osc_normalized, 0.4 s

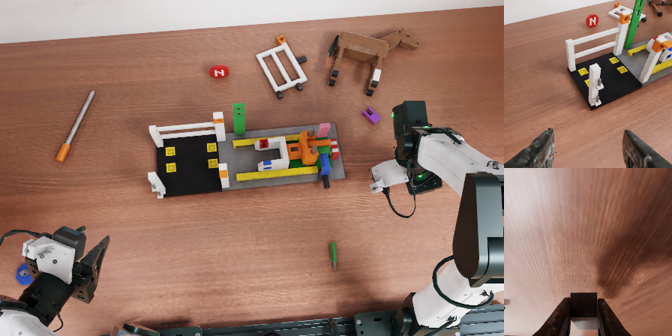R 305 -354 35, 1 -49 -87, 100 8 -4, 16. L 188 307 218, 80 -39 -45, -44 -90 0, 40. Camera 49 61 910, 33 -4 -94, -8 -100 1

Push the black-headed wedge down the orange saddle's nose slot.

[0.179, 0.211, 0.202, 0.057, -0.347, -0.225, 1.00, 0.000, 0.000, 0.000, 0.000, 0.000, 0.000, 0.17]
